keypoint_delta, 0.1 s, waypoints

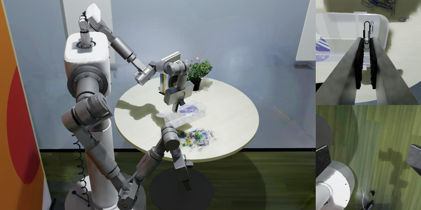R 128 1213 1160, 28 96 5, 15 0 -99, 94. L 96 1169 1663, -13 97 19, -81 1 -59, 6. Camera 1297, 0 56 83, 100 0 0

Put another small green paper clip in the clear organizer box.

R498501500499500499499500499 L478599517502500503495500497
